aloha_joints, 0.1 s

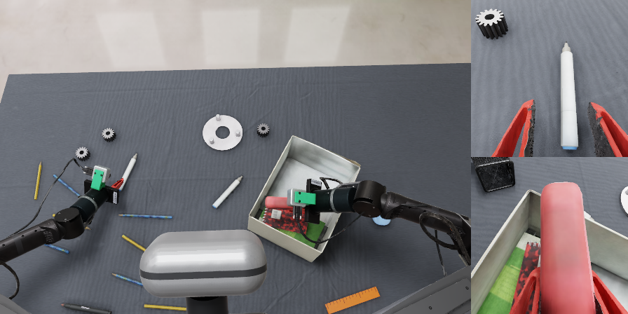R joints 28 108 -46 -5 -39 -28, 360 -209 189, 23 68 -70, 97 -13 20, 30. L joints -7 119 -71 -91 -32 103, 514 316 54, 76 -30 -57, -36 -93 0, 39. Camera 27 -46 1208, 43 -2 -90, -5 -100 0
[-0.123, 2.082, -1.233, -1.595, -0.550, 1.797, 0.43, 0.486, 1.892, -0.799, -0.091, -0.675, -0.481, 0.34]

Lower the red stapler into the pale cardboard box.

[-0.123, 2.082, -1.233, -1.595, -0.550, 1.797, 0.44, 0.467, 1.895, -0.803, -0.103, -0.666, -0.481, 0.00]
